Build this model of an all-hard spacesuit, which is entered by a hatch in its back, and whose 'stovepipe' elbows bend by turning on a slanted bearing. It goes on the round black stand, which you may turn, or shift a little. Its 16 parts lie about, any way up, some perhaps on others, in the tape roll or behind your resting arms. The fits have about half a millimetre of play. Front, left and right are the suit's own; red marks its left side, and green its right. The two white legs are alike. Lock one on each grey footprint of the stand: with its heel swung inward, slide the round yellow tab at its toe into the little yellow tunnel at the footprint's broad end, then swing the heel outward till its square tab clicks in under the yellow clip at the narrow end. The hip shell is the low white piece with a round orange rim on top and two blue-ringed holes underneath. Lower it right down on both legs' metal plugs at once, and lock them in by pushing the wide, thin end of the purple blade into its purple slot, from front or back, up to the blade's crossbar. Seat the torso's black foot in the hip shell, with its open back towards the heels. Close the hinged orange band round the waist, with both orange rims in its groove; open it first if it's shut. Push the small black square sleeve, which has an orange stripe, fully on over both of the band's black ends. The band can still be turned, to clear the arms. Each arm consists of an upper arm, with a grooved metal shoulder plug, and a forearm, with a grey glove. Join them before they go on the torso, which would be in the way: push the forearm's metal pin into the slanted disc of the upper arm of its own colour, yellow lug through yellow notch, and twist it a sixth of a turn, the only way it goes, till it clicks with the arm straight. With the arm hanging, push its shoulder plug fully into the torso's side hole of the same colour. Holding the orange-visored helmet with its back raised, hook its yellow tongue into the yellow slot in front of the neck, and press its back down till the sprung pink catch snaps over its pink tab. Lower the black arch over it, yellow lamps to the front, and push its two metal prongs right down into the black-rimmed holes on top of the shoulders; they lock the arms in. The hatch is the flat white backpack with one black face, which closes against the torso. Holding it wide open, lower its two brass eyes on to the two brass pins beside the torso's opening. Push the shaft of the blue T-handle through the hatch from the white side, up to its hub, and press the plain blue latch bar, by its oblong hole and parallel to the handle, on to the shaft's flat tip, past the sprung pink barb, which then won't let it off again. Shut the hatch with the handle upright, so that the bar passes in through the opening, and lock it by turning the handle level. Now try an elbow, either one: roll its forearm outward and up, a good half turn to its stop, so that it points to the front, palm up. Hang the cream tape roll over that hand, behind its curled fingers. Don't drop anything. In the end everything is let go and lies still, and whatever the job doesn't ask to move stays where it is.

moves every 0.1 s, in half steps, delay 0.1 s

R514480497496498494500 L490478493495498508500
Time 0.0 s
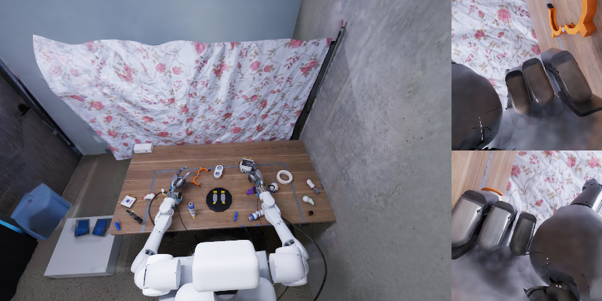C550 R533783448412487546465452420094e586760307 L437780439590490542469554579094e405758294

R527460492493496485500 L483456487491496515500
R551456483490494475500 L474446476486498523500
R562466474486492471500 L472456470482498529500
R543482483493496481500 L481474479491498519500
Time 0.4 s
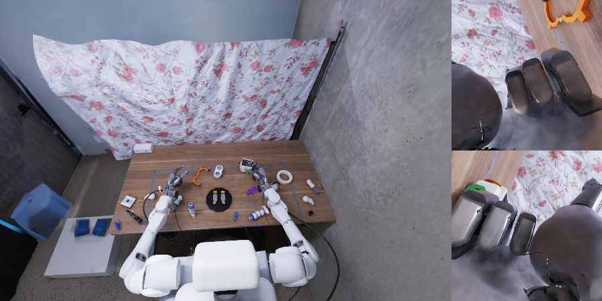C550 R541777446410504543461450423094e597755304 L432773435589509546458557571094e395752288

R541484483493496480500 L481476479489500517500
R552492471486494473500 L470482474480500523500
R570478471484496467500 L454466473480500527500
R568476469484496467500 L452464471480500527500
